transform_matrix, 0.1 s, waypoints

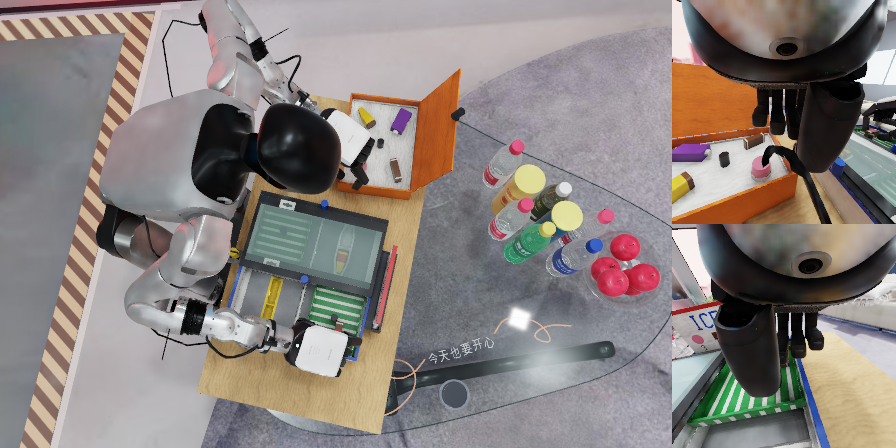R 221 -213 225, 10 34 -94, 99 -11 6, 28, tips 6 93 209, -10 168 199, -14 78 131, -32 79 122, -52 87 115. L 195 114 281, -3 -51 -86, -86 46 -24, 27, tips -58 -97 195, -70 -170 185, -50 -79 119, -66 -79 108, -83 -83 96. Camera 234 -315 1457, -4 27 -96, 99 16 0
right matrix: 0.086 0.991 0.098 0.221 0.934 -0.114 0.339 -0.213 0.347 0.063 -0.936 0.225; gripper: 0.028; thumb: 0.006 0.093 0.209; index: -0.010 0.168 0.199; middle: -0.014 0.078 0.131; ring: -0.032 0.079 0.122; little: -0.052 0.087 0.115
left matrix: -0.513 -0.858 -0.034 0.195 -0.729 0.456 -0.511 0.114 0.454 -0.238 -0.859 0.281; gripper: 0.027; thumb: -0.058 -0.097 0.195; index: -0.070 -0.170 0.185; middle: -0.050 -0.079 0.119; ring: -0.066 -0.079 0.108; little: -0.083 -0.083 0.096

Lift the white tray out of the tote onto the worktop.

right matrix: 0.081 0.991 0.107 0.222 0.934 -0.113 0.338 -0.217 0.347 0.073 -0.935 0.246; gripper: 0.036; thumb: 0.006 0.094 0.209; index: -0.010 0.167 0.199; little: -0.051 0.087 0.115
left matrix: -0.436 -0.900 0.013 0.232 -0.795 0.378 -0.475 0.144 0.423 -0.217 -0.880 0.284; gripper: 0.040; thumb: -0.057 -0.095 0.195; index: -0.071 -0.172 0.185
